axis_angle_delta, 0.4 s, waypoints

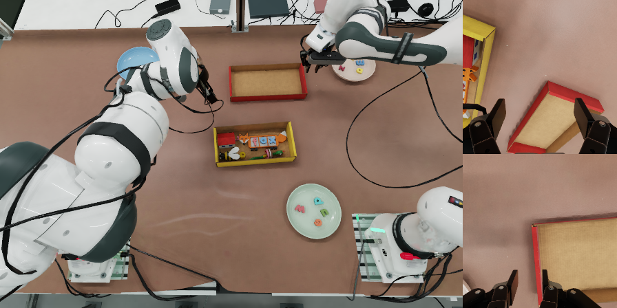R 629 -288 127, -1 0 -100, 6 100 0, 33. L 502 118 163, 12 -24 -96, 89 45 0, 78. Camera -12 26 938, 33 2 -94, -1 -100 -2

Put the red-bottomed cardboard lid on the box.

right position: 1.7 0.7 -3.7; rotation: -0.02 0.01 1.00 4.6; gripper: 3.4
left gripper: 7.8
